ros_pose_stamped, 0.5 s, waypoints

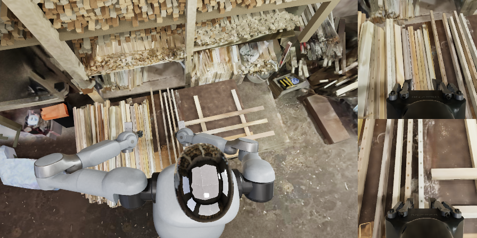R 393 35 54, 34 6 -94, 14 -99 -1, 31. L 363 309 229, 42 0 -91, 0 -100 0, 46. Camera -37 49 1579, 33 0 -94, -5 -100 -1
right_pose: {position: {x: 0.3928, y: 0.0355, z: 0.0536}, orientation: {x: -0.982, y: -0.068, z: -0.173, w: 0.017}}
right_gripper: {position: 0.0311}
left_pose: {position: {x: 0.3633, y: 0.3094, z: 0.2288}, orientation: {x: -0.976, y: 0.000, z: -0.217, w: 0.001}}
left_gripper: {position: 0.0462}

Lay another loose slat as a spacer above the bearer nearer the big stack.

right_pose: {position: {x: 0.3935, y: 0.0340, z: 0.0321}, orientation: {x: -0.982, y: -0.068, z: -0.174, w: 0.015}}
right_gripper: {position: 0.0263}
left_pose: {position: {x: 0.3632, y: 0.3096, z: 0.2289}, orientation: {x: -0.976, y: 0.000, z: -0.217, w: 0.001}}
left_gripper: {position: 0.0471}
